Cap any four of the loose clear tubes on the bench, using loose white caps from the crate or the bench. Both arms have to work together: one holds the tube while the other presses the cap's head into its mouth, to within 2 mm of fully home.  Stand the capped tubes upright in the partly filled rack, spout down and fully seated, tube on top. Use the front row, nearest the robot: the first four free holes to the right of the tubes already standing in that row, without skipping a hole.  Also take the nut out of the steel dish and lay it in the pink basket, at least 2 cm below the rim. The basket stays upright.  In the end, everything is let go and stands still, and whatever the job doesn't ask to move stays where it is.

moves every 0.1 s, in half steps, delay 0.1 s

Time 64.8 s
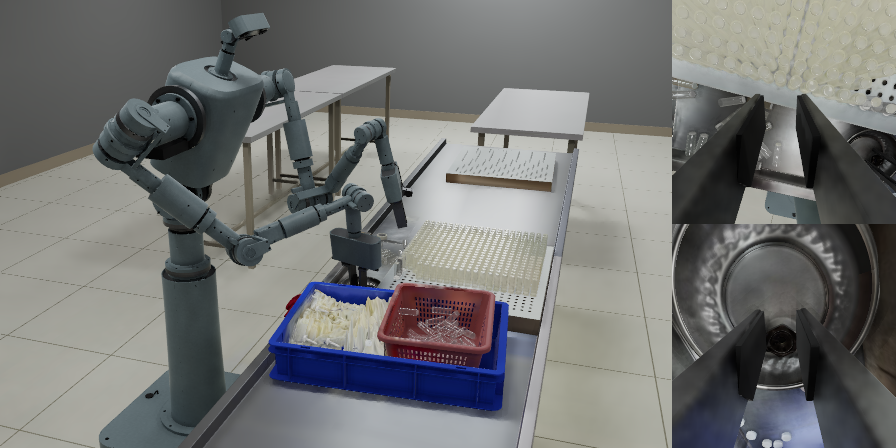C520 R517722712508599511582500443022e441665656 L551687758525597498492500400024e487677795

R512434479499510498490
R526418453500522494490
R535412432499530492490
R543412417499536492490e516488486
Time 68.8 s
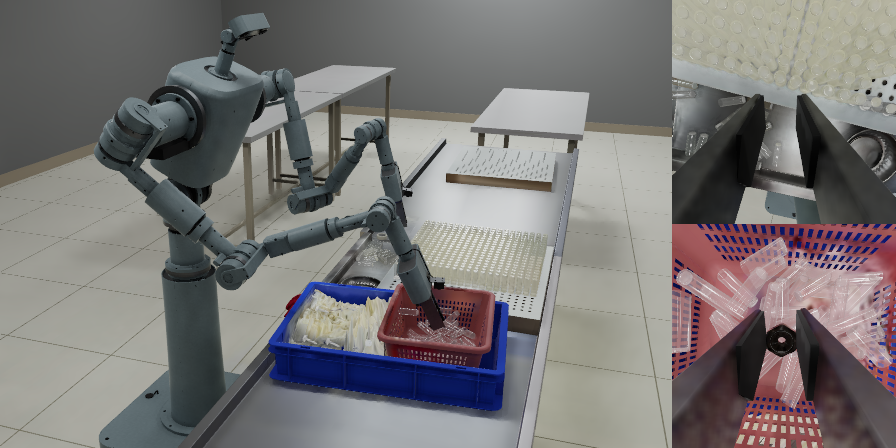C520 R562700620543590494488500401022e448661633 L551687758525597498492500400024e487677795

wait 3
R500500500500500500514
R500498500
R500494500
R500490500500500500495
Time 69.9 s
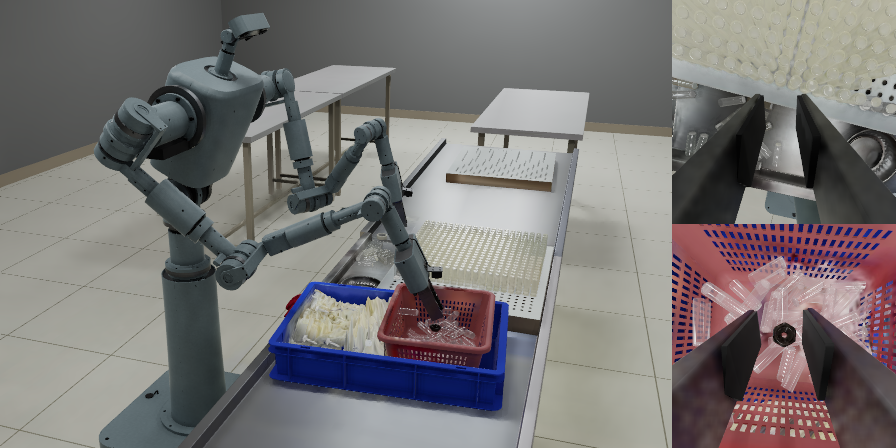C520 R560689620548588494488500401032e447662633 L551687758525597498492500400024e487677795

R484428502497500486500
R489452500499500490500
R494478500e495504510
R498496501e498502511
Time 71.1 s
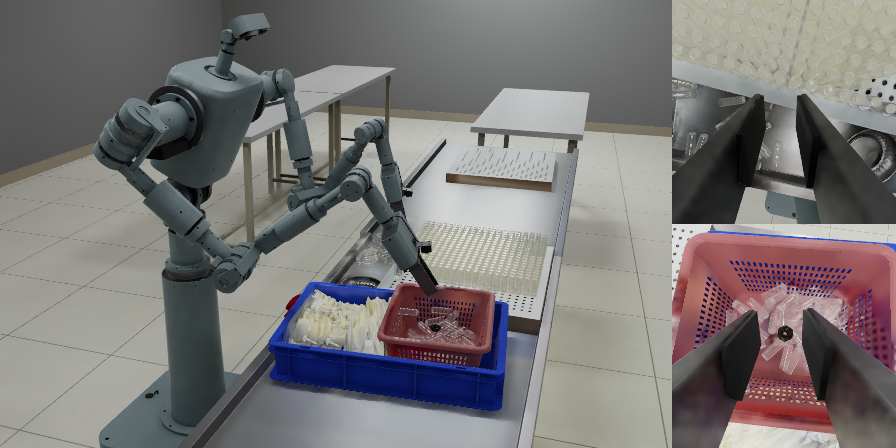C520 R557677620555584493488500401032e445664635 L551687758525597498492500400024e487677795

hold
hold
hold
hold
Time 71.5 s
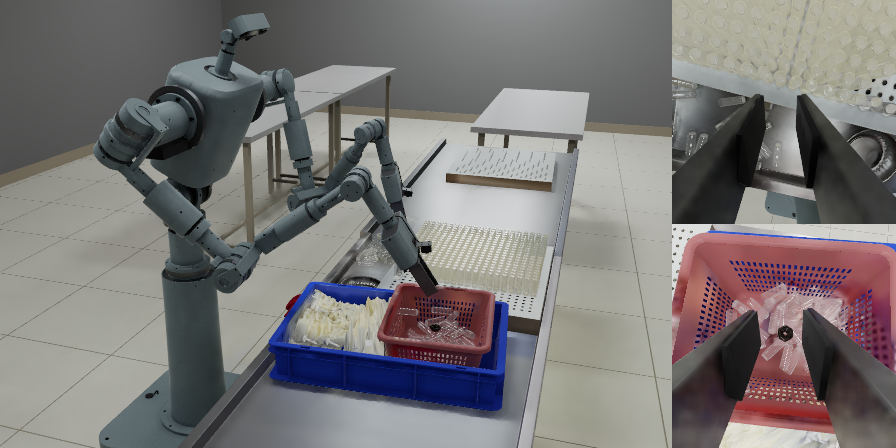C520 R557677620555584493488500401032e445664635 L551687758525597498492500400024e487677795

hold
hold
hold
hold
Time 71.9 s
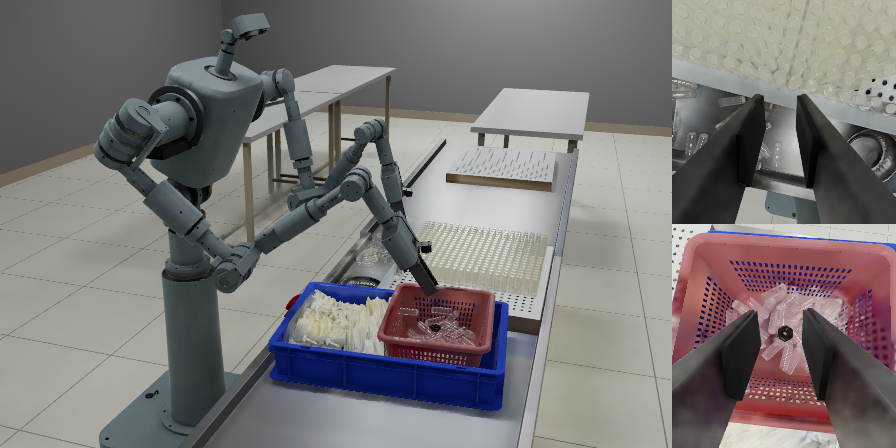C520 R557677620555584493488500401032e445664635 L551687758525597498492500400024e487677795

done
